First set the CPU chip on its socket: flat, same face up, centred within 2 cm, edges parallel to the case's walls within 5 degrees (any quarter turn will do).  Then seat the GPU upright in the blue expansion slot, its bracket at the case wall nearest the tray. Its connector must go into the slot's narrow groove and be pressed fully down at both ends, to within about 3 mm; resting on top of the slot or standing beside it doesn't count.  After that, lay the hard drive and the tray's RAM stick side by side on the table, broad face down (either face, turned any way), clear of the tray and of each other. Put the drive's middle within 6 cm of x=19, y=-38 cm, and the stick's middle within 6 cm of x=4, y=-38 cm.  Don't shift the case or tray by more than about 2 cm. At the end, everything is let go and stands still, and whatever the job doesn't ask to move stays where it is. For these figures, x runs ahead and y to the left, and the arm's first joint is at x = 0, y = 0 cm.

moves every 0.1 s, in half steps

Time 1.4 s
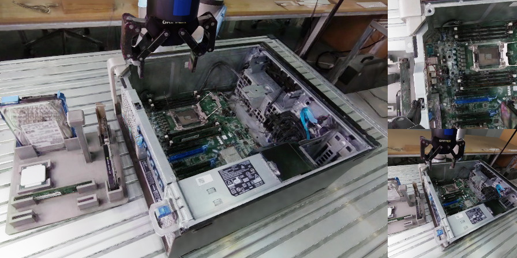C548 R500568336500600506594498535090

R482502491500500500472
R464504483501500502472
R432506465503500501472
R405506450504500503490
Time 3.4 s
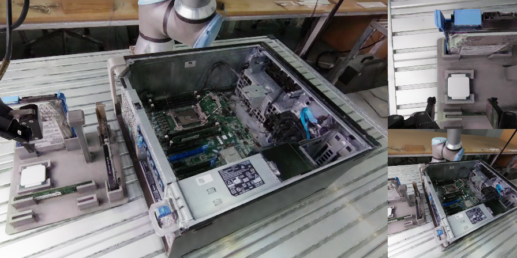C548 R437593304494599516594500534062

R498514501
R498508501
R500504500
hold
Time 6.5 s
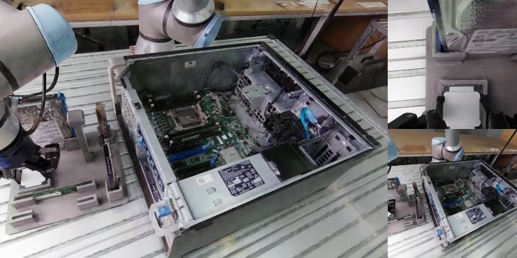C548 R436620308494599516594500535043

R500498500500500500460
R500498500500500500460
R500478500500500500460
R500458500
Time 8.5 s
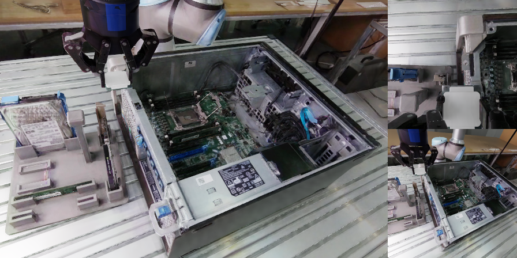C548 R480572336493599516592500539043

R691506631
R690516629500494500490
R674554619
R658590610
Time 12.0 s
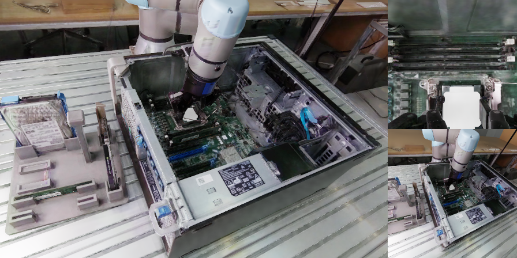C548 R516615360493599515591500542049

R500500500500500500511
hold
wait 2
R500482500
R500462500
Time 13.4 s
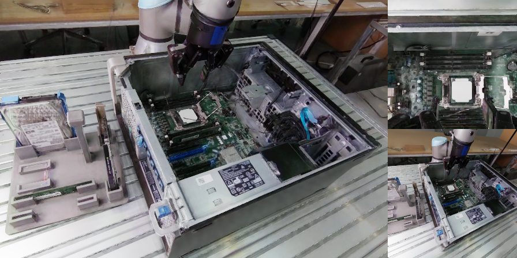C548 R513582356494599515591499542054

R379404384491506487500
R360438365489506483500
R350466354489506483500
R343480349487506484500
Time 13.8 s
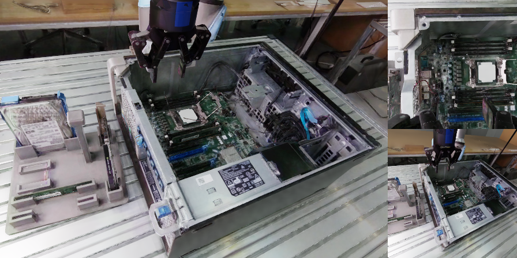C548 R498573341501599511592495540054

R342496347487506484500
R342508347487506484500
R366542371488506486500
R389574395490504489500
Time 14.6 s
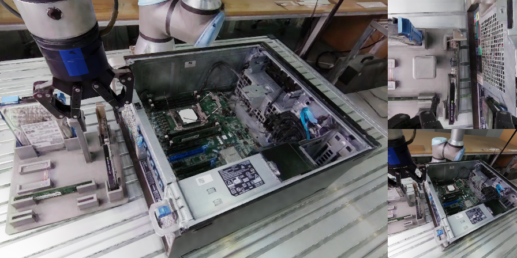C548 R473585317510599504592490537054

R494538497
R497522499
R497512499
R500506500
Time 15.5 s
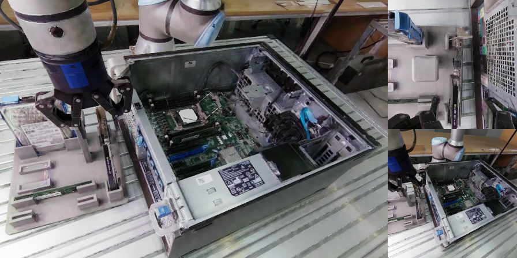C548 R472588317510599504592490537054

R500536500500500500473
R501562497500500500473
R501584497
R502594499500500500483
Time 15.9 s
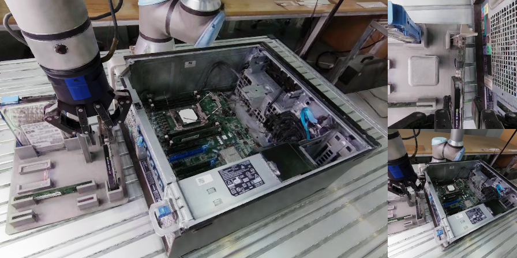C548 R472595316510599504592490537028

R502598499
R500584500
R500572500
R500550500
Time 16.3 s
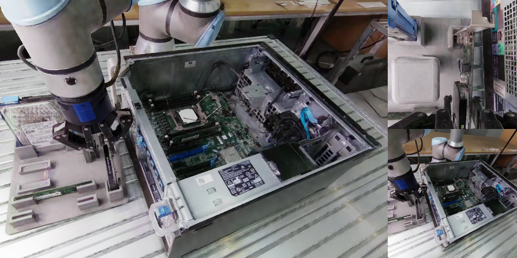C548 R472605316510599504592490537027

R500536500
R500522500
R500512500
R500506500
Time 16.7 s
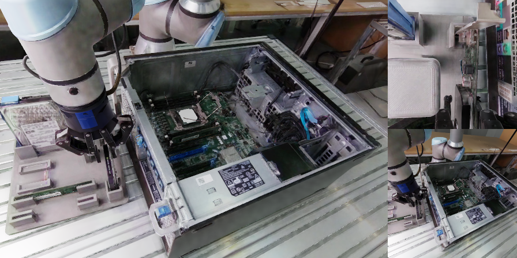C548 R472609316510599504592490537027

hold
hold
hold
hold
R500498500500500500473
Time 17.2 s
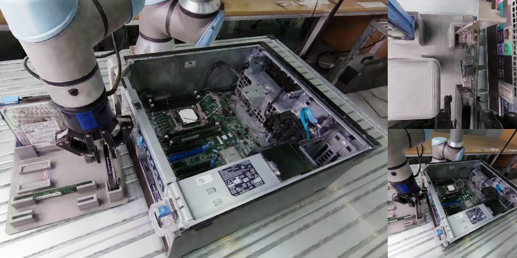C548 R472609316510599504592490537027

R500498500500500500473
R500498500500500500473
hold
R500498500500500500483
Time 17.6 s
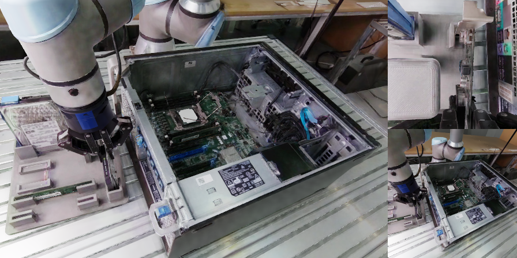C548 R472609316510599504592489537016

R500498500500500500485
R500498500500500500485
R500480500500500500485
R500460500
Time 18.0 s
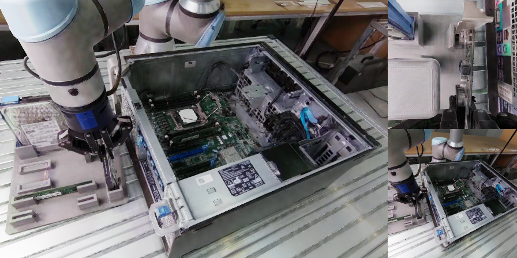C548 R473608316510599504592489537016

R500430500
R499404498
R499370498
R499344498
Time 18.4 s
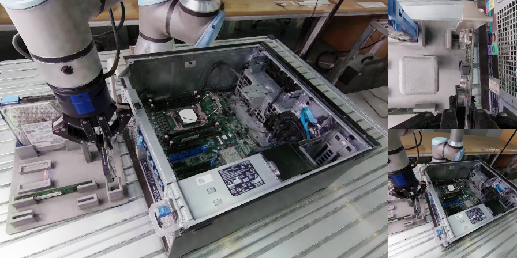C548 R473598316510599504592489537016

R500318500
R500300500
R522306507497480499490
R544318511496460500490
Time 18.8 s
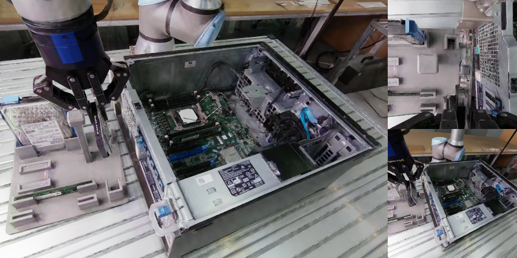C548 R473576316510599504592489539016

R568360519495436498490
R588400522493418499490
R599440526493408499490
R604468527491402500490
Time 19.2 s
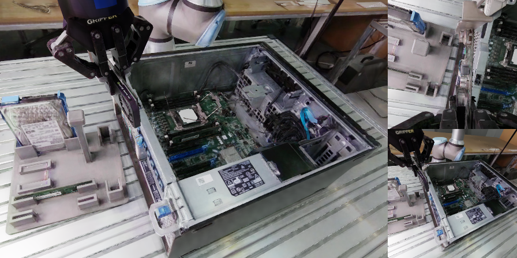C548 R483562319509599504576490565016

R607484528491398500490
R609492527490398498490
R609498527490396498490
R609500527490396498490
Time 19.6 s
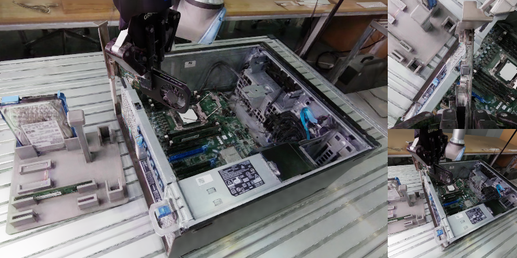C548 R496560322508600504542493590016

R609500527490396498490
R609500527491396500490
R609506527491396500490
R609510527491396500490
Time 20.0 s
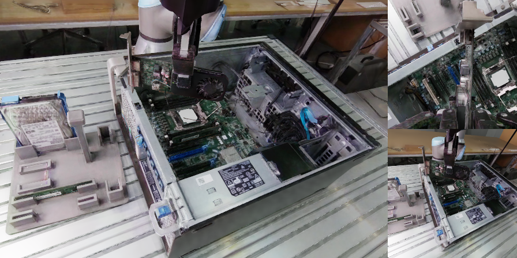C548 R509560325507600504500496600016

R603546525493400499490
R597578522493404499490
R569624516495428498490
R542662507496450500490
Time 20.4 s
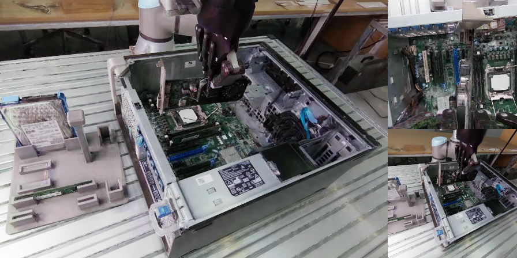C548 R520568328506600503463499593016

R517674502497472499490
R502676499498486501490
R494654497500494500490
R489632497
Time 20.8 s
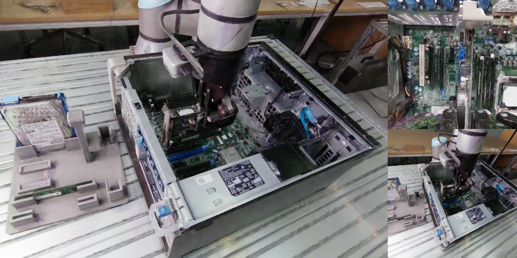C548 R521588328506600503455500589016

R489598497
R490570498
R493544499
R495526498
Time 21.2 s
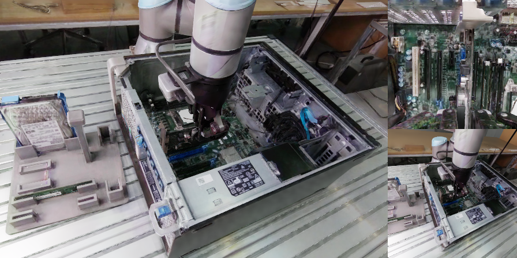C548 R520598328506600503454500589016

R497516499
R497510499
R497506499
R499504498
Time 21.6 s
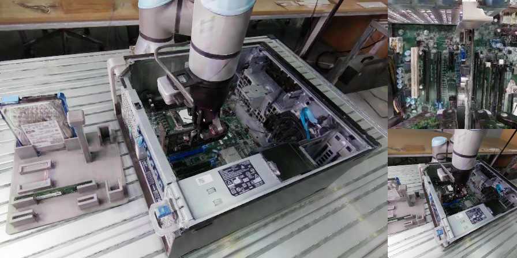C548 R520599327506600503454500589016

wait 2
R496510500
R493516499
R487520497
R485522497
R481520494
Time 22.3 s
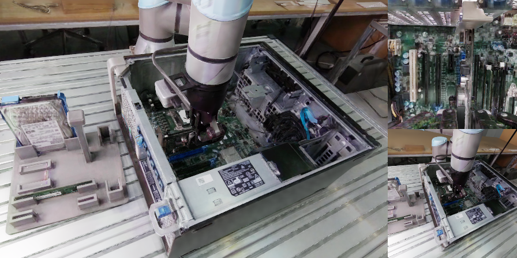C548 R519601327506600503454500589016

R480518492
R481518494
R484520495
R489518497
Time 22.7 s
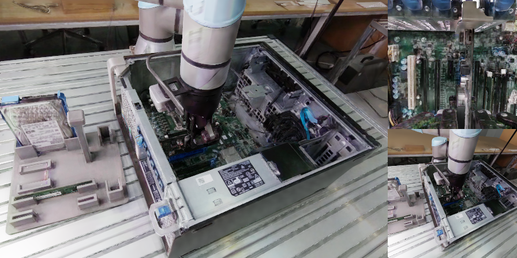C548 R517603326506600503454500589016

R492518497
R495516498
R497514499
R497512499
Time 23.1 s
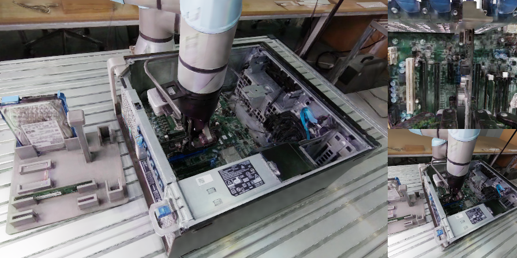C548 R517604326506600503454500589016

R498512501
R498512501
R498512501
R498512501
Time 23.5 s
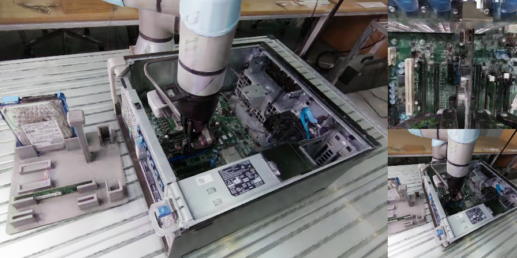C548 R516605326506600503454500589016

R498512501
R498512501
R499512503
R499510503
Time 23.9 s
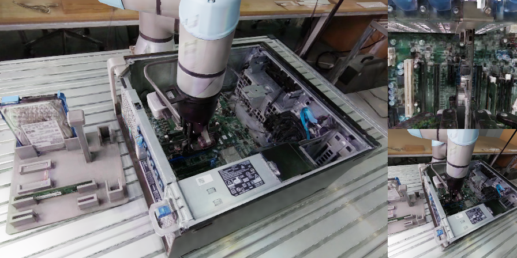C548 R516606326506600503454500589016

R499510503
R497508504
R497508504
R497508504
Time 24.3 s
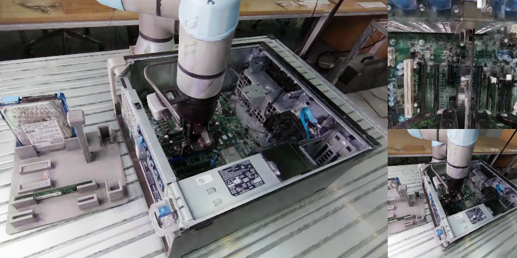C548 R516607326506600502454500589016

R497510504
R498508505
R498508505
R500500500
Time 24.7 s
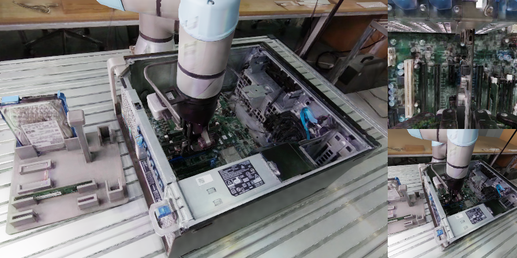C548 R516607326506600502454501589016

hold
hold
hold
hold
hold
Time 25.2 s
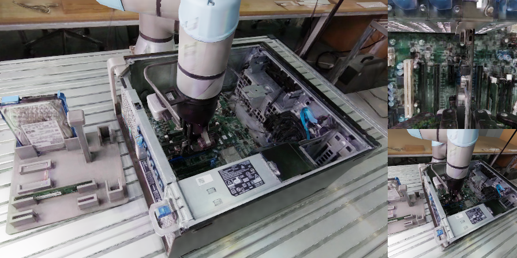C548 R516607326506600503454500589016

hold
R500500500497500499517
R500500500497500499517
R500500500497500499517
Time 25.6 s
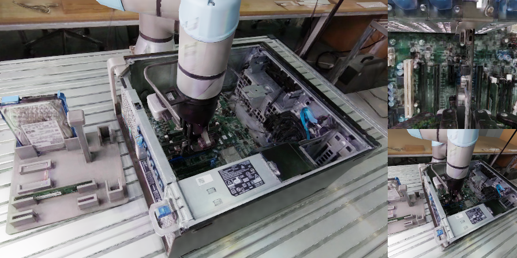C548 R516607326506600503454500589016

R500500500497500499517
R500500500500500500515
hold
hold
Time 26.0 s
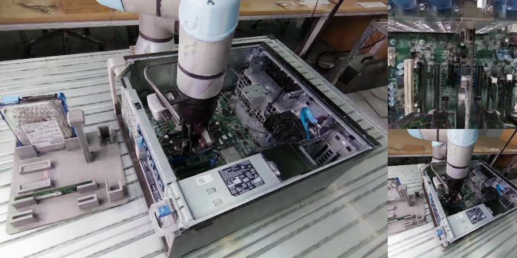C548 R516607326506600502454501589033

R500480500500500500516
R500460500500500500516
R500424500500500500516
R500392500498500501516
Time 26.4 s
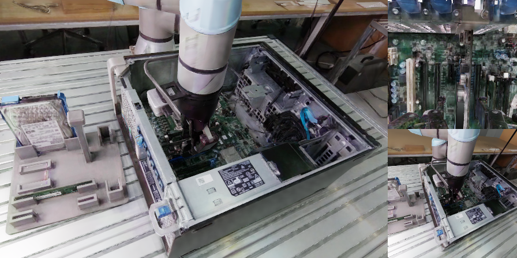C548 R516603326506600503454500589045

R497354499498500501507
R496326500
R456326502
R416334503498502501500
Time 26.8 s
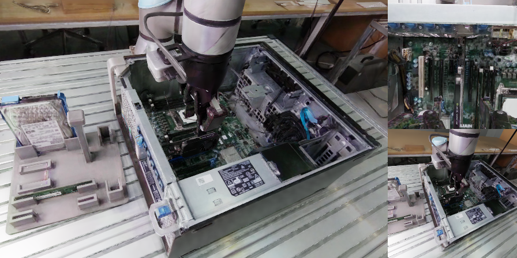C548 R515585326505600502454500589048

R365380505498504501500
R327422506497506504500
R302458508497508504500
R285480507497508504500
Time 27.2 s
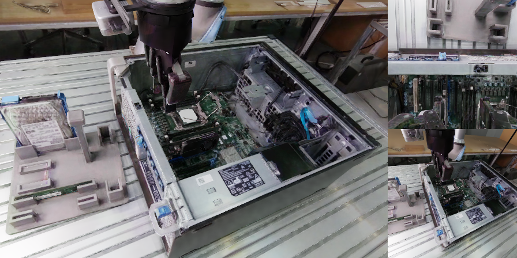C548 R496573326504600502456500590048

R279492508498508505500
R276498510498508505500
R276502510498508505500
R275502508498508505500
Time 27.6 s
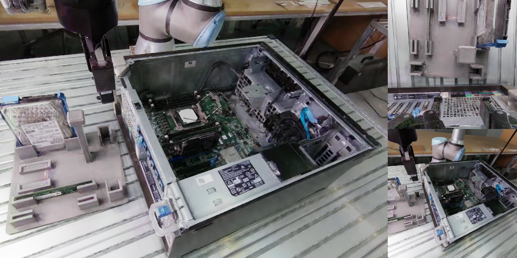C548 R470573327502600501460500591048

R288504508497506504500
R302504508497506504500
R336514506497504504500
R368524505
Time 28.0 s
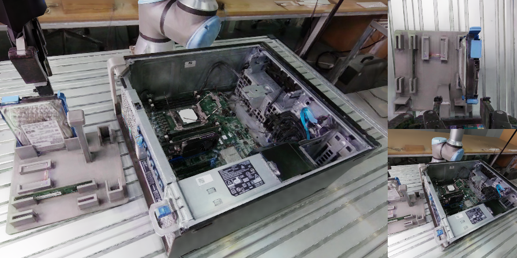C548 R446573327501600500462500592048

R411528503
R445530502
R469522500
R485518501
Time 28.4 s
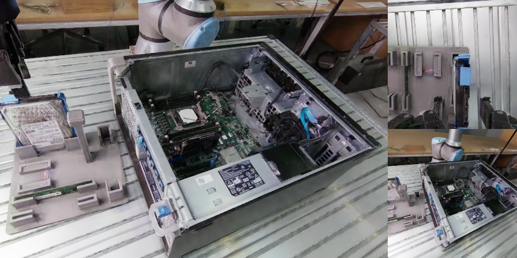C548 R438576327500600500462500593048

R492510502
R496506502
R498504501
R498504501
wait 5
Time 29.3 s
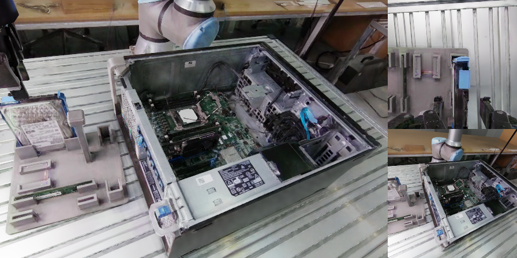C548 R437577328500600500462500593048

R500520504
R501538506
R501560506500502500500
R502578504
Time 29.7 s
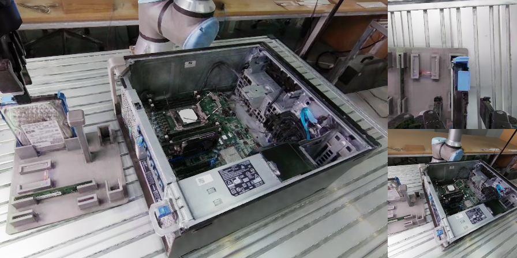C548 R437581328500600500462500593048

R502576504
R501572502
R501554502
R500538500
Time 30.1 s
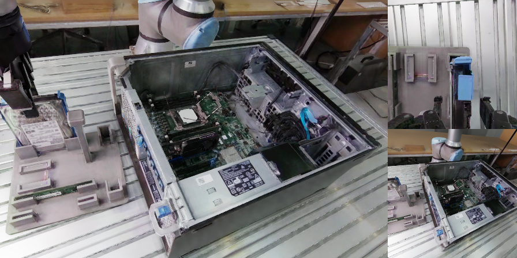C548 R437590328500600500463500593048

R500524500
R500512500
R502506499
hold
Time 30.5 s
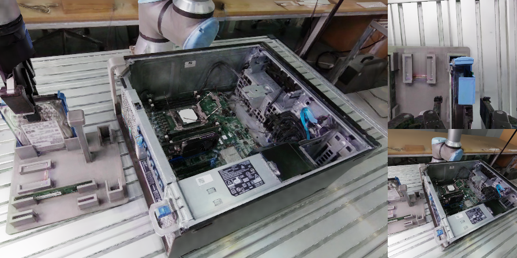C548 R437592328500600500463500593048

hold
hold
hold
R500500500500500500460
R500500500500500500460
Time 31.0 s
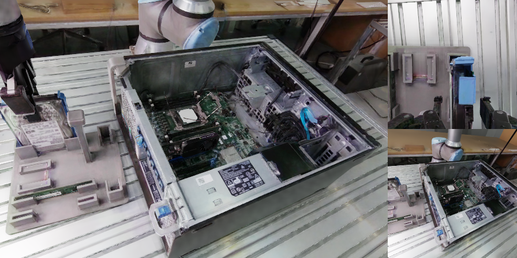C548 R438592328500600500463500593048

R500500500500500500460
hold
R500500500500500500462
R500500500500500500475
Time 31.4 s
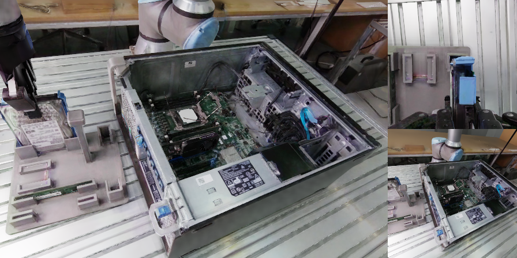C548 R438592328500600500463500593025

R500500500500500500475
R500480500500500500475
R500462500
R500428500
R499398498
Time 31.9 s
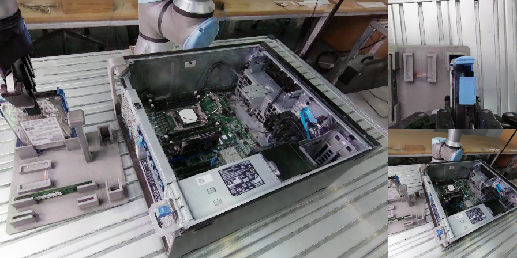C548 R438589329500600500463500593025

R496370502
R494350505495498498490
R476388533476494488490
R458430562455490478490
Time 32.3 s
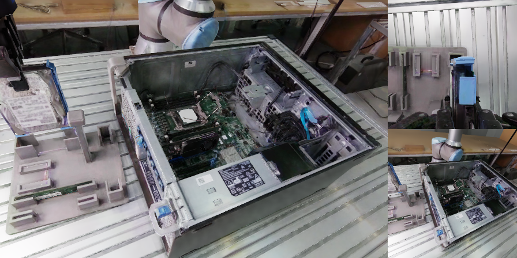C548 R437574330502600497462504593025

R442484588435486470490
R433524605423484465490
R425554611415484463490
R422570615410486461490
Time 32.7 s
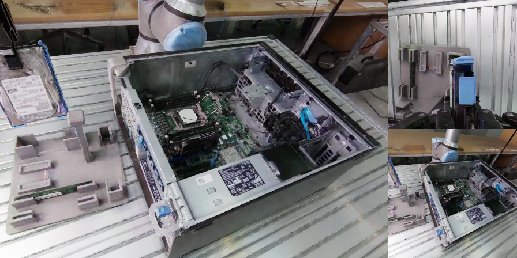C548 R429576342519594470460535585025

R422590615410488461490
R422604615407492460490
R429614602415496463490
R435620592421500464490
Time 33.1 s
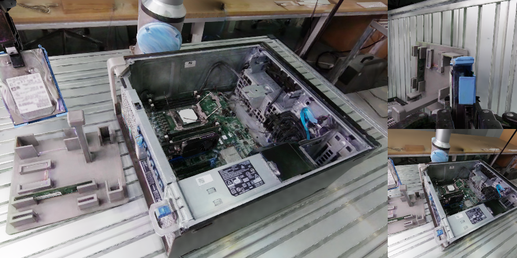C548 R420588355536573442465569564025

R448610574435502470490
R459602560450502477490
R474582541465502484490
R483566524479502490490
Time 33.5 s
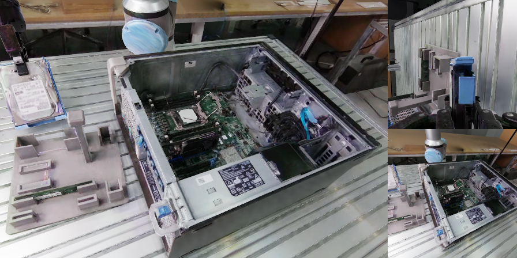C548 R415601363543553427474585546025

R491546514488502495490
R495532507495502498490
R497518504
R498510501
